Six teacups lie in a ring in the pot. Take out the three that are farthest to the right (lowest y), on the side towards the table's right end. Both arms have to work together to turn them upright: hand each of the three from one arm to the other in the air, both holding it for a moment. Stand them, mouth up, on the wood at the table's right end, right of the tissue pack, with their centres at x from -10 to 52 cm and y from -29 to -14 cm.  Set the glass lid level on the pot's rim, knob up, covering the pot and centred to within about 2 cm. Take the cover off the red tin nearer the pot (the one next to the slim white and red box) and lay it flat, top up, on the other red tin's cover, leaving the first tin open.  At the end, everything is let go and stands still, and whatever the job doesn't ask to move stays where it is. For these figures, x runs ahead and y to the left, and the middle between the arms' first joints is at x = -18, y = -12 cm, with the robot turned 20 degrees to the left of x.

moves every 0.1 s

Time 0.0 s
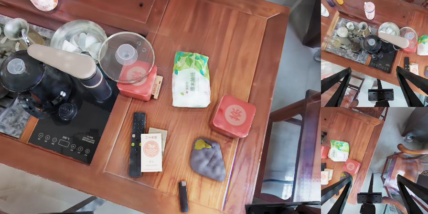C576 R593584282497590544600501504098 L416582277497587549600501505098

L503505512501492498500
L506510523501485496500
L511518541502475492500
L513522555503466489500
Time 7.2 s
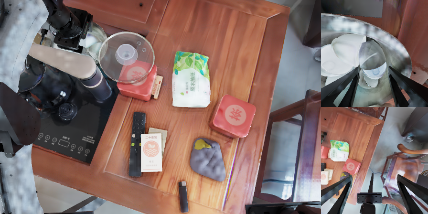C576 R593584282498590544600501504098 L444648337510598516525482595063

L502507500
L503508500
L503508500
L504509499
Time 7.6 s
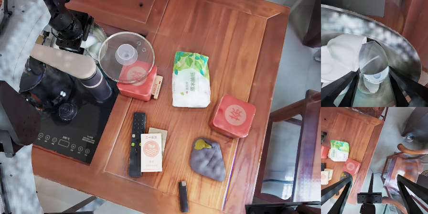C576 R593584282498590544600501504098 L444650338510598516525482595063

L504508500
L504508500
L503505500
L502503501
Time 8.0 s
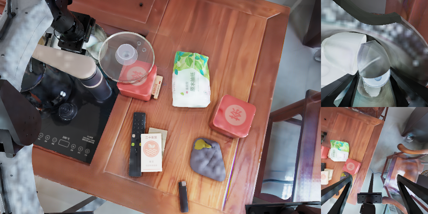C576 R593584282498590544600501504098 L445652337510598516525482595063

L502503501
L502503500
L501503500
L502503500
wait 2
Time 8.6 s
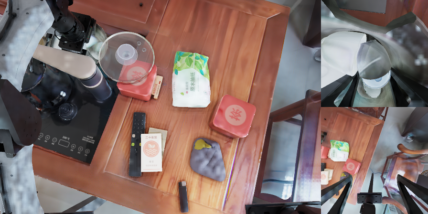C576 R593584282498590544600501504098 L445652337510598516525482595062

hold
hold
hold
L500498501
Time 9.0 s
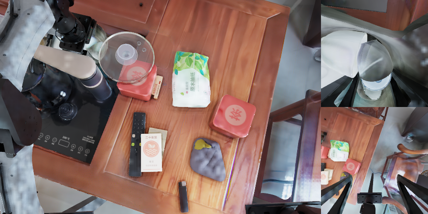C576 R593584282498590544600501504098 L445653337510598516525482595062

L500498501
R495502502499500501500 L502499501
R491504505498499502500 L504500501
R487506507497499503500 L503499501
R485508508496499504500 L503499500
R482508509496499505494 L503500500500500499494
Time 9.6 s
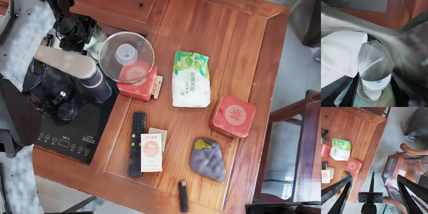C576 R590586284495591541600503506097 L445653337509598516525482595061

R479508510496499505494 L503500500500500499494
R475508511495499506489 L502494501500500499489
R474508513495499507489 L499489501499500499489
R473508514495499508489 L498482502500500499489
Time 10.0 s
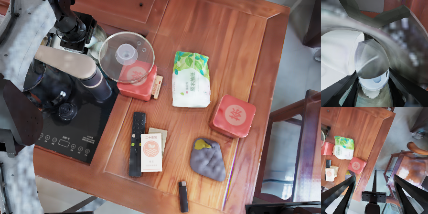C576 R583591287491593534599507509082 L445652338509598517525481595054

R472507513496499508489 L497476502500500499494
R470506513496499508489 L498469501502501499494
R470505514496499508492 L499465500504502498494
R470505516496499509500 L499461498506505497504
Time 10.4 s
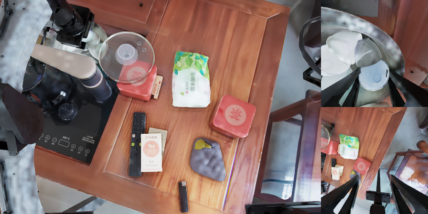C576 R575595291485595528599512511068 L445647339509598518525480595054

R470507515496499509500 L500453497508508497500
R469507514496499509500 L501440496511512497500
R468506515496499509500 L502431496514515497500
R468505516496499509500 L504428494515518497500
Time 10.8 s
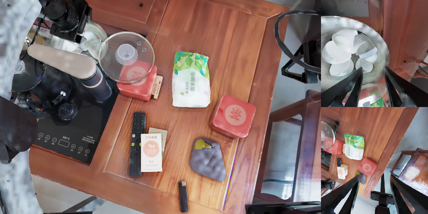C576 R567599295479596521597519512068 L447635339513596526534471590048

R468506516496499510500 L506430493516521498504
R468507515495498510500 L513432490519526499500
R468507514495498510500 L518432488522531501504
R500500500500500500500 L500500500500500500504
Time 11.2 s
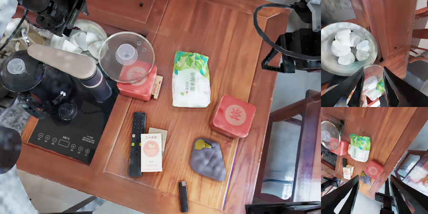C576 R560603299473595515596525513068 L450619336520592534550460577040

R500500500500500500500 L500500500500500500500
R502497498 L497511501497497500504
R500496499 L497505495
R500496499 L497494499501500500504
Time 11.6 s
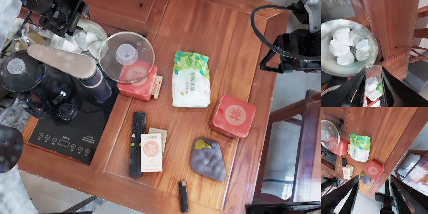C576 R560603299474595514596525513068 L451623336520593532549462578032

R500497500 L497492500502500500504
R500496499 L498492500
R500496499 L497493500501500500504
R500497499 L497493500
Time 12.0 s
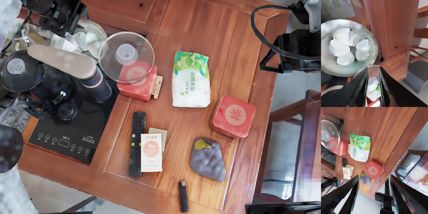C576 R560603299474595514596525513068 L450623336520593532549462578025

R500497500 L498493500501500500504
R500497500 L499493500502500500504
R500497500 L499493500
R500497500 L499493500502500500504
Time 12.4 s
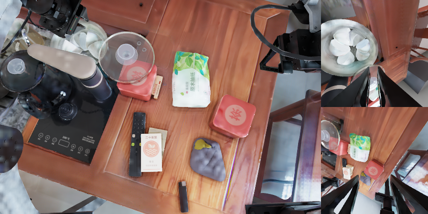C576 R560603299473595515596525513068 L450623336520593532549463578017

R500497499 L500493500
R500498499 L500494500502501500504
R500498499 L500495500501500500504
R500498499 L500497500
